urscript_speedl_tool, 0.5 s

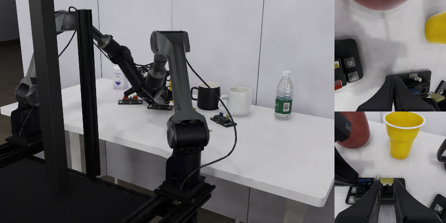R -12 457 1513, 17 47 87, 98 0 -20, 16. L -68 480 1559, 50 86 7, 86 -49 -11, 0. Camera 500, 0 32 95, 100 0 0

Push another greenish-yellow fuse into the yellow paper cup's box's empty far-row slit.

speedl(in_tool([0.000, 0.000, 0.001, -0.01, -0.01, 0.01]), a=5) # right
rq_move(255) # right
speedl(in_tool([0.000, 0.000, 0.000, 0.00, 0.00, 0.00]), a=5) # left
rq_move(255) # left
